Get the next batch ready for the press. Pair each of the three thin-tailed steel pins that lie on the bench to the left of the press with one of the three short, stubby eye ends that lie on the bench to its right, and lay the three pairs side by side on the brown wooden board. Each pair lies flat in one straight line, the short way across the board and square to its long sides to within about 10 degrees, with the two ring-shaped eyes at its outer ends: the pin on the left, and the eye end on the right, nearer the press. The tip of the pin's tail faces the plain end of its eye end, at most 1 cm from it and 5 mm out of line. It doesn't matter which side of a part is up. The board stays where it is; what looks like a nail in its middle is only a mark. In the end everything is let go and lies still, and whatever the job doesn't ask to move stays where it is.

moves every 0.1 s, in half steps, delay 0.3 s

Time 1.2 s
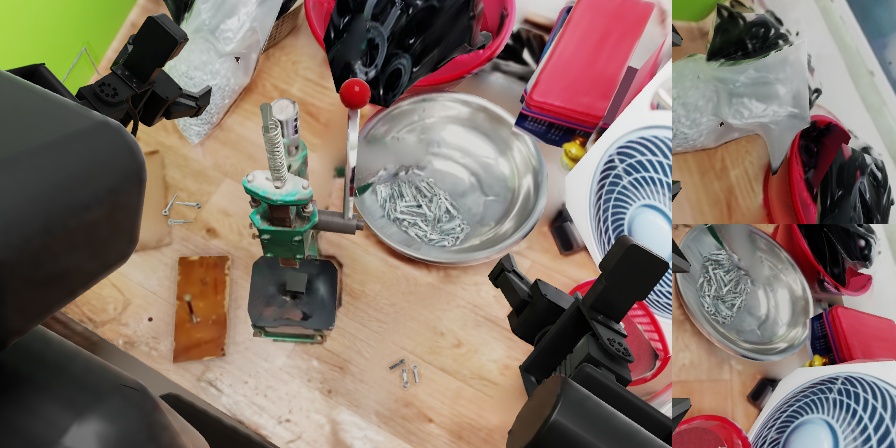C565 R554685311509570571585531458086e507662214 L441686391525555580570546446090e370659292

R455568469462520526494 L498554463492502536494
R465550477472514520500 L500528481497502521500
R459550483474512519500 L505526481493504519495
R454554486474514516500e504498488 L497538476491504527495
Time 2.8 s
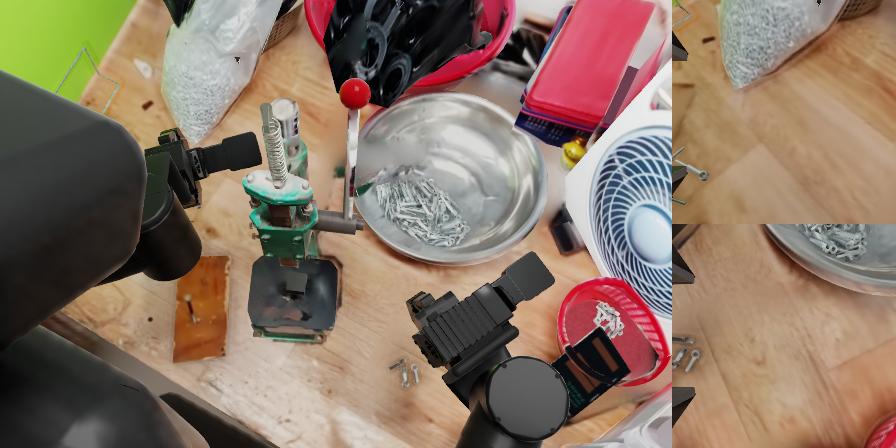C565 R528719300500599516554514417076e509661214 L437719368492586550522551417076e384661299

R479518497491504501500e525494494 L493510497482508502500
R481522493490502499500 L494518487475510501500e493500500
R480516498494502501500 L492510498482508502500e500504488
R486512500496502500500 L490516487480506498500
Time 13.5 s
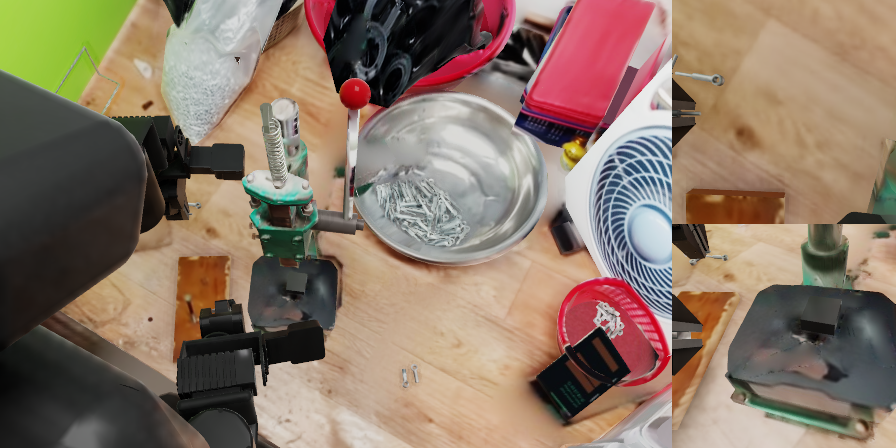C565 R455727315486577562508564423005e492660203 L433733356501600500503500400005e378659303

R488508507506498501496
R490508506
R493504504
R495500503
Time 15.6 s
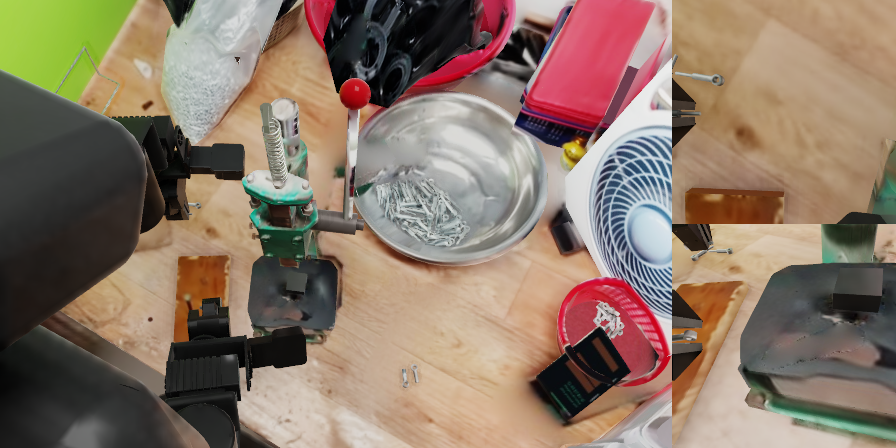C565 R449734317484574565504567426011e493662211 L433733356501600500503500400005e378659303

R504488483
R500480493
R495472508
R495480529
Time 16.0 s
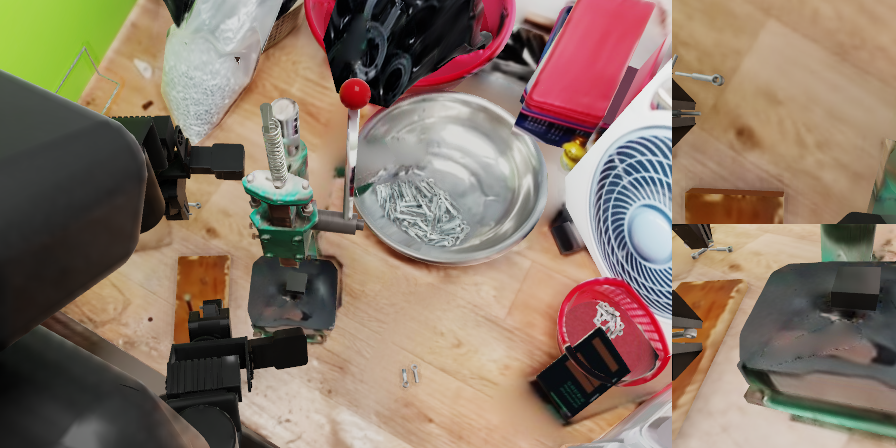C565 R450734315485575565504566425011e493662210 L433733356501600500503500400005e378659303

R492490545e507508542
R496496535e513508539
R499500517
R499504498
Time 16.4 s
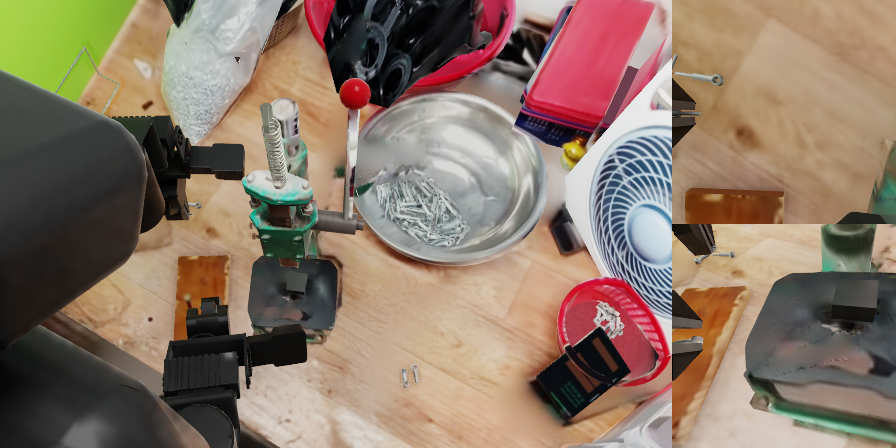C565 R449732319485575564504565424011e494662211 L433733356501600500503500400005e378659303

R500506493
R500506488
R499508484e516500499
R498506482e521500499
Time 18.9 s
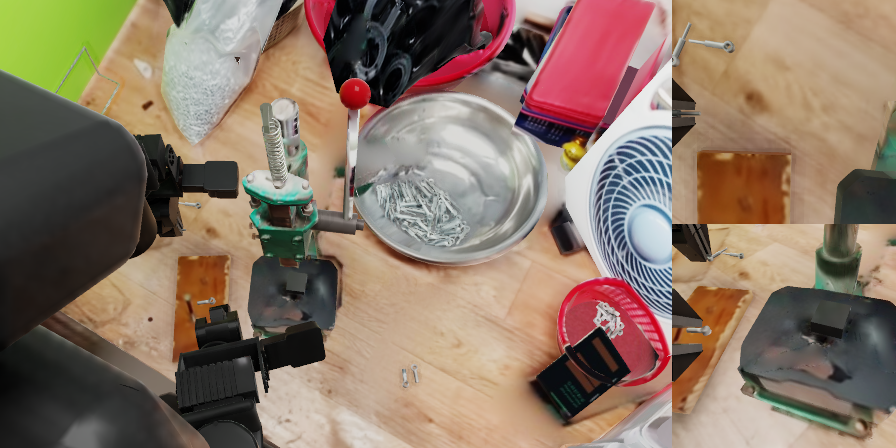C565 R458724308483579559521561424016e512659208 L431730345501600501504501400005e373660297

R552490477496480486500 L503502437e498506452
R557494481496480486505e551472492 L509502438e505508447
R563496480492474484500e560464494 L512502432
R555498487496484486500 L510504447
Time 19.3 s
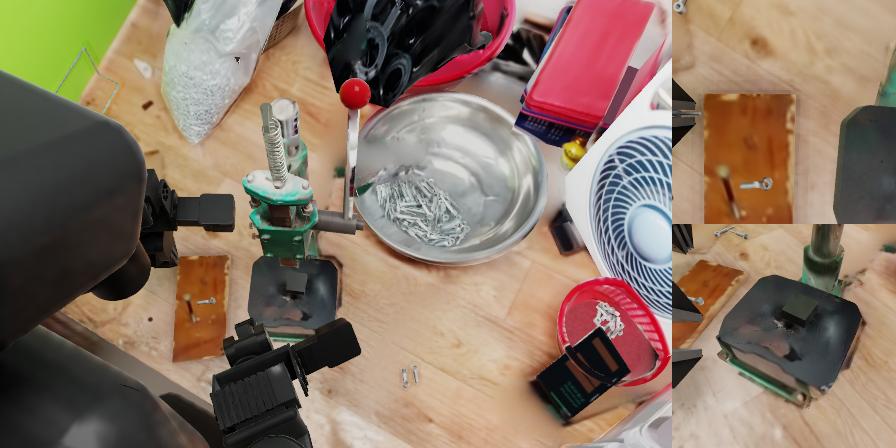C565 R469721302483583553538555426022e526653205 L431730332500600501503501400005e371660290

R554496492497482488505 L512506450
R560502484492472484500 L515504448e514506451
R581504490494468478506 L523506441e522506444
R577506495495468480500 L521508442
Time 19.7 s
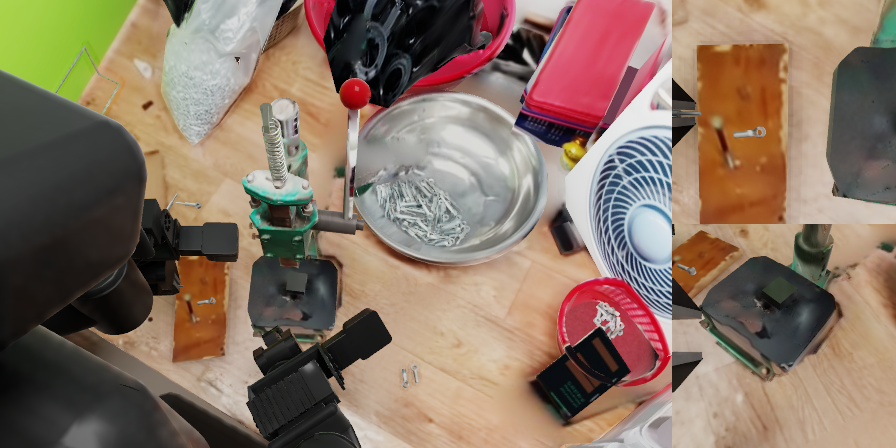C565 R477721297482587546554548431027e537647205 L433730323500600501503501400005e372661282

R573508497494468483505 L518508456
R572512498493468481500 L516508462
R569512502493468481500 L515506472501500502496
R562514502492468484500 L513506475e519500470
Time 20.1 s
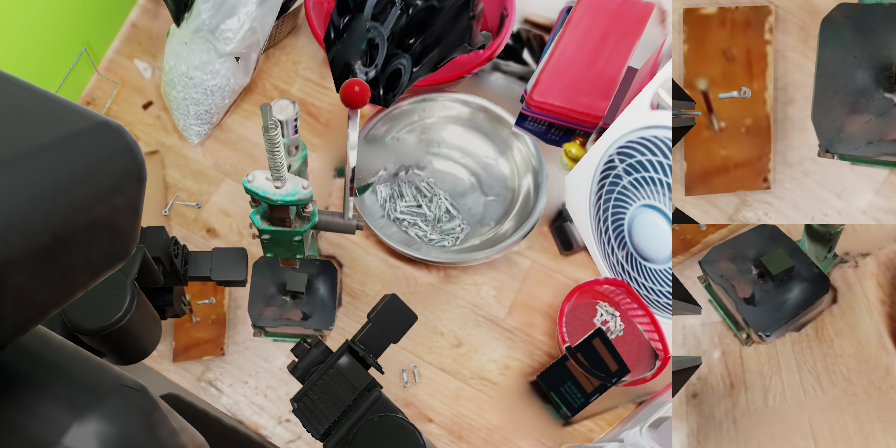C565 R491723294484591537575536444033e547640209 L438730314501600500503500400005e376662275

R561514504491468485500 L510506482e514500473
R560516503489468483500 L503506486
R558516506491468485500e507498534 L499502494
R552516508489466486500e503502536 L498502497
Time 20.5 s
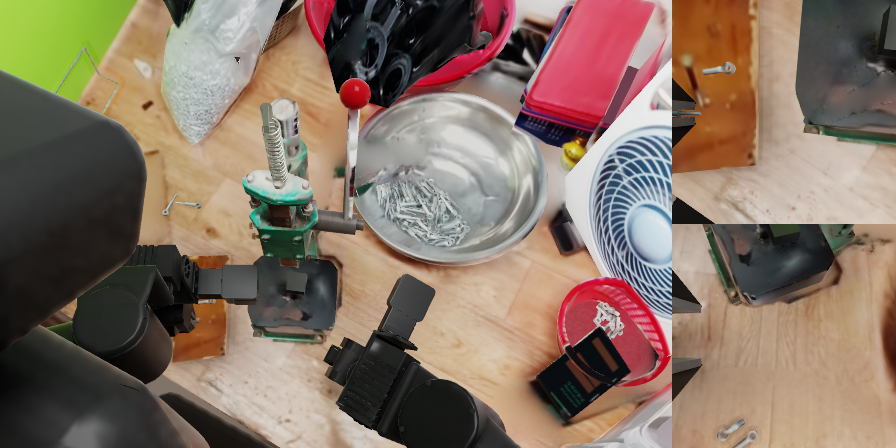C565 R503726292487595527590523463035e552635214 L440731309500600501503501400005e378662271

R550516512490468487500
R546514514490470487500
R529508505495482491500
R524506509494484494500
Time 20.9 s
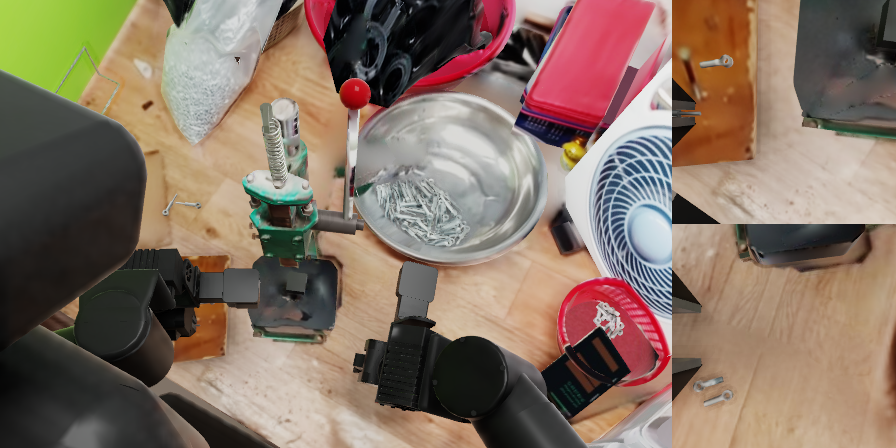C565 R514730292491598516598511485035e554634221 L440731309500600501503501400005e379662270

R524512501491480494500
R524510509493480493500
R515506505495488496500
R512504504495490496500
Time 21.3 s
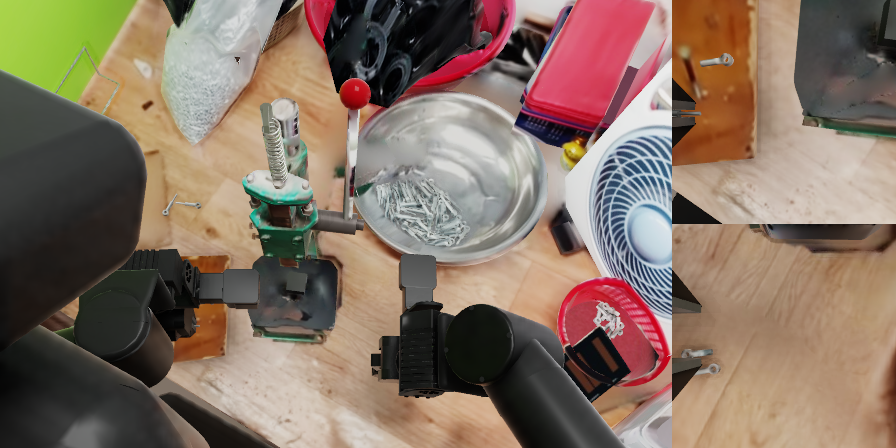C565 R519732293495599509600505500035e555634228 L440732309500600501503501400005e379662270

R514506500495488496500
R514506503493488497500
R514508503493488497500
R513506506495488496500
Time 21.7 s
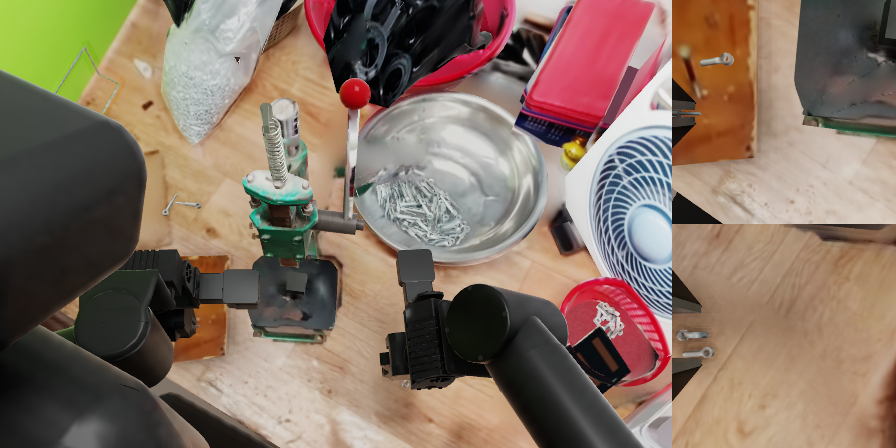C565 R522733293497600505600503509035e554634233 L440732309500600501503501400005e379662270

R511504503496492498500
R507502503
hold
hold
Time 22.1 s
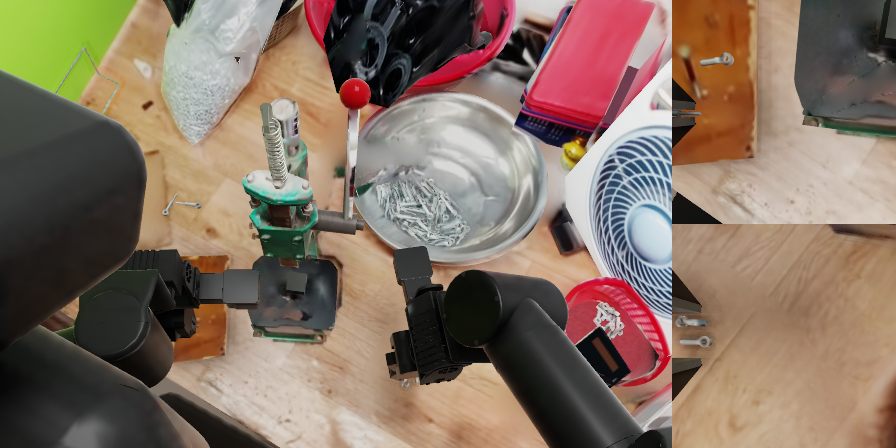C565 R525734293499600501599501516035e554634236 L440732309500600501503501400005e379662270

hold
R499506510499500498490 L502500499
R497510521499500498490 L502502499
R495510529500500500492 L503502501
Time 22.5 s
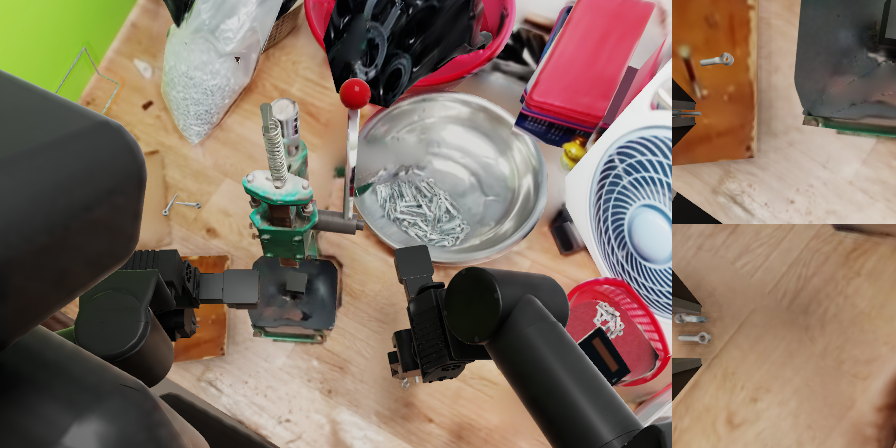C565 R525734294499600501599501517035e553634238 L440732309500600501503501400005e379662270

R496510528 L503504501
R499514517 L503504501
R500516504
R500516500 L503502501
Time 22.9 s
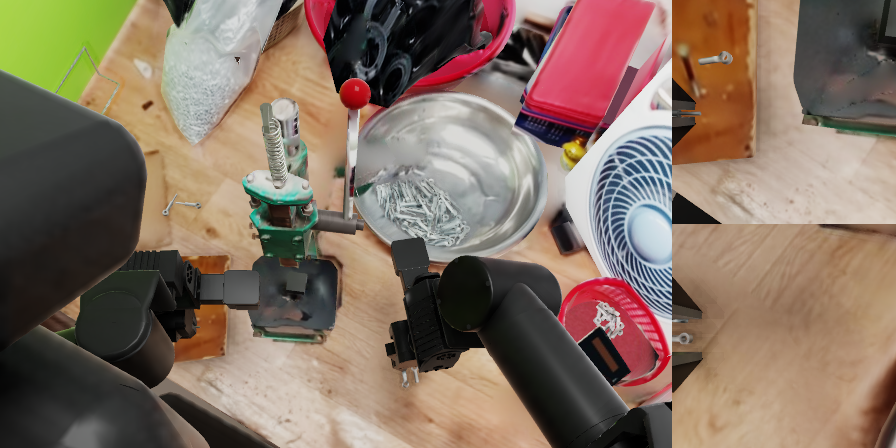C565 R524736298499600501599501516025e552635241 L441732308500600501503501400005e379662269

R500514500 L504502502
R500508493 L503508501
R500504486 L502514503
R500502481 L501514502
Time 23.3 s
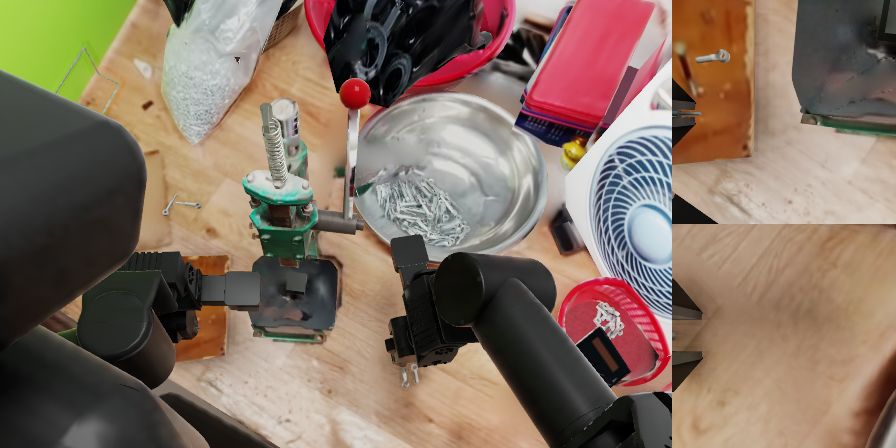C565 R524739299499600501599501517025e551636243 L441733308500600501503501400005e379662269

R500502481 L500512500
R500502488 L500508500
R500504493 L500504500
R499502498500502500475 L500502500500500500514
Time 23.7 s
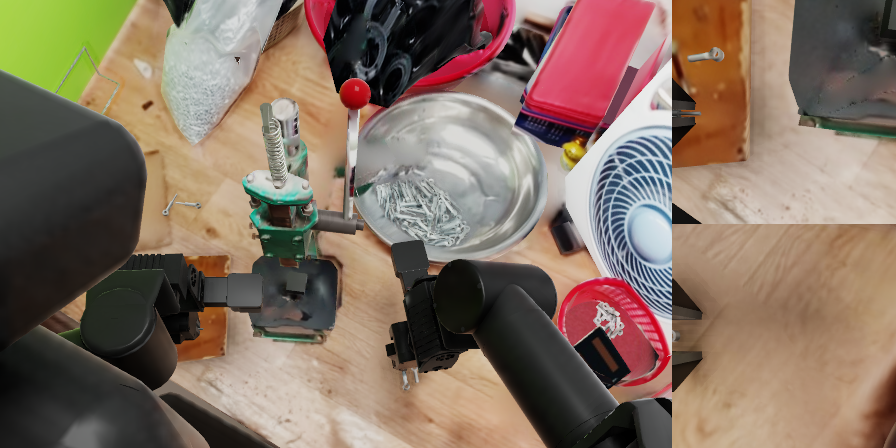C565 R525739297499600501599501517025e551636241 L441735309500600501503501400005e380663269

R498502497500502500475 L500502500500500500509
R499502498500500500486 L500500500500500500506
R501502497500500500492
R499500498500500500492
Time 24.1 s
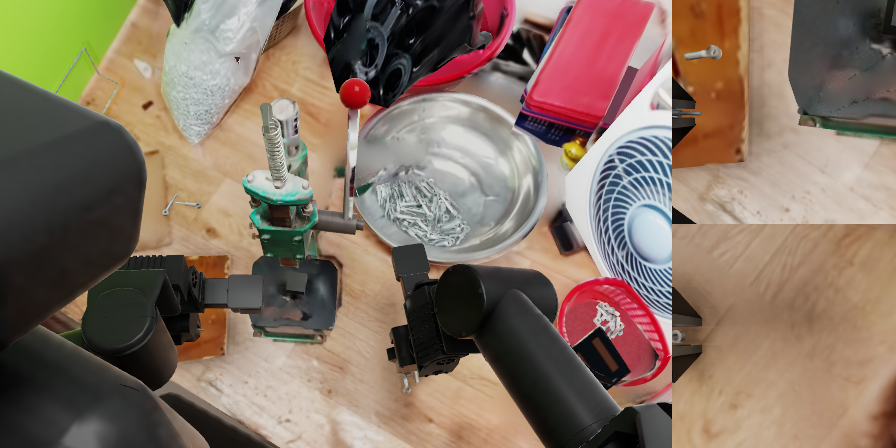C565 R525740296499600501599501516008e551636241 L441736309500600501503501400014e380663269

R500500500500500500492
R499476498 L500476500
R499450498 L500452500
R502460503 L502466503
R505484509 L503490505
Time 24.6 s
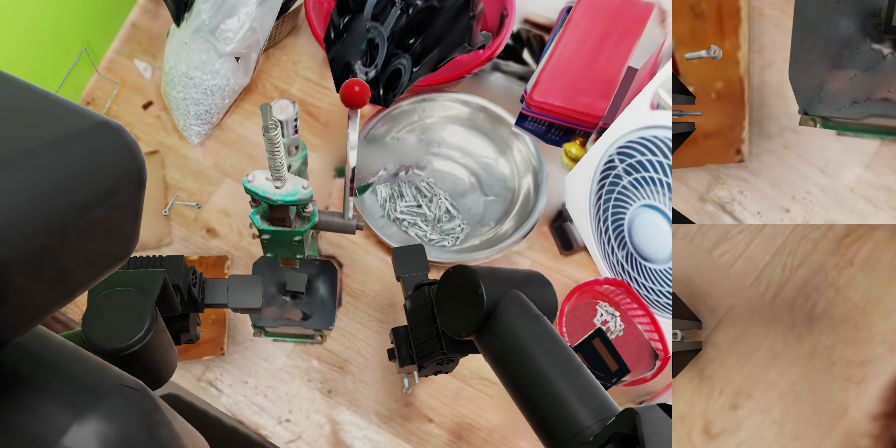C565 R524738295499600500599501516008e552636240 L441734308499600500503500400014e380663269

R502496503
R502498503
R502498503
R502498503
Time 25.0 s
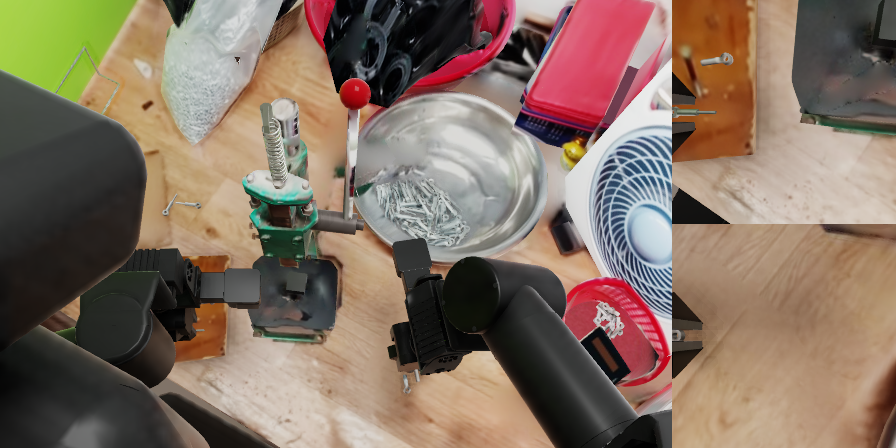C565 R525733296499600501599501516008e553634238 L441730309500600501503501400014e378662271

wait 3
R493498497500510500492 L485498526501502497505
R488496491500520500492 L469496552504504495505
R491500489500514500492 L471496548505502497500
R487502487500514500492 L477496547502504499508
R481498488501522502492 L477498559502506499508
R478500483499524503492 L474496572504504500505
R478498483498526501492 L481498573503504501508
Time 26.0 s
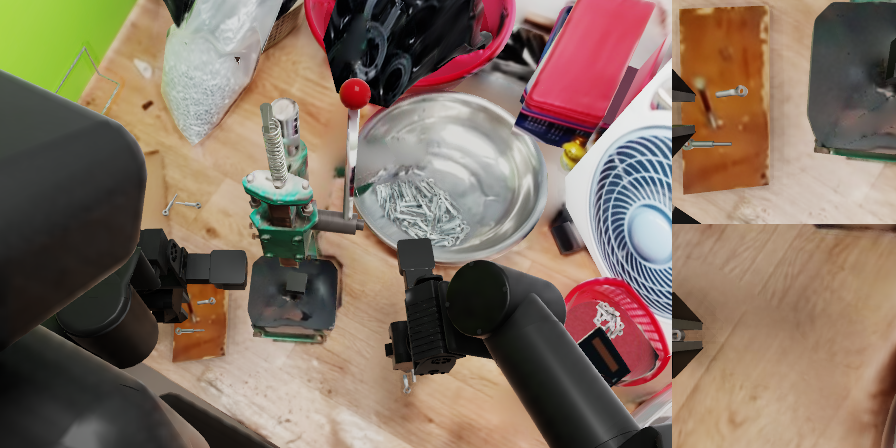C565 R523732295500600502600500504008e553635236 L437730316503600501500501400020e373662275

R473498484500528500492 L487500578501506502507
R476500484501522502492 L490500567501504502505
R471498483499524503492 L494500567501504502506
R467496485498532501492 L499504571499506503505
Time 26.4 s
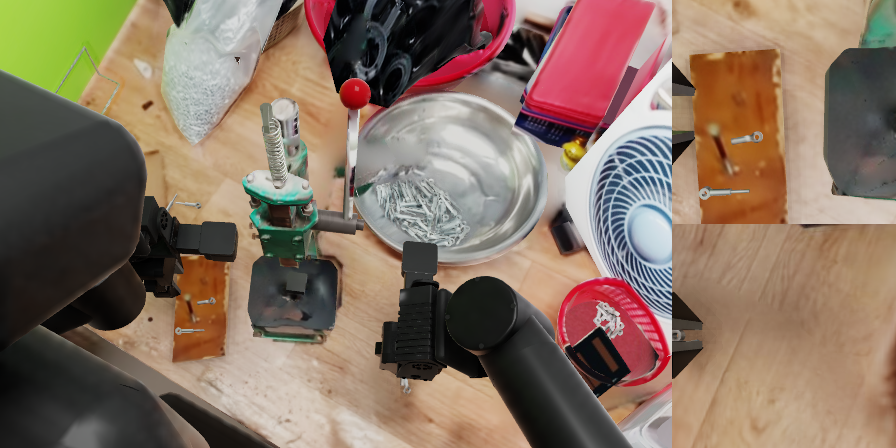C565 R519731294500600502599500485009e552637231 L433730330503600501495501400030e371661282

R472498485499522503492 L498500558
R466498483499522503492 L501502556501502502500
R461496486501532502492 L504508559499504503500
R446496484500534504492 L504506568499504503500e518492555
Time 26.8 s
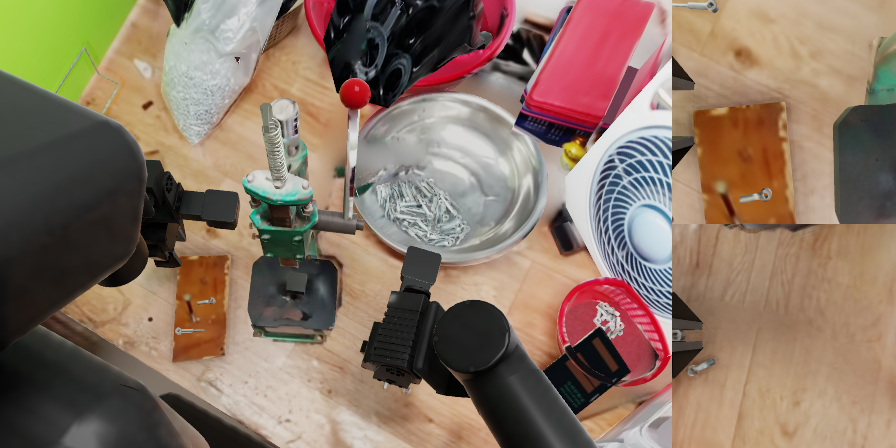C565 R514731291499600503595502468009e550639225 L433730342502600501492502400036e373661291

R442496482499534503492 L507504564e518492552
R438494487499536503492e458534467 L504504559501504502500
R432494488500536504492 L506506551
R429496492501536506492 L503506543
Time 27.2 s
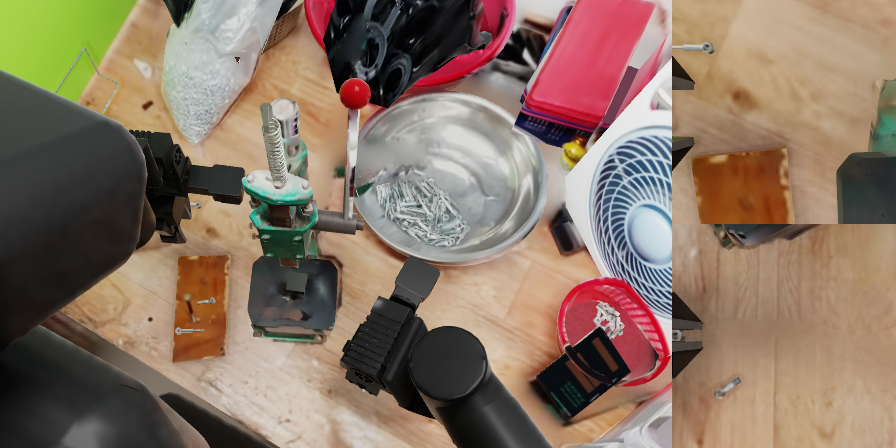C565 R506729290500600504584502445009e546643220 L434732353501600499489499401036e376660299

R426496494501536506492 L506504536501502502500
R423496498500536504492 L505504527
R418496501499536506492 L505504523
R417498507500534507492 L504504514
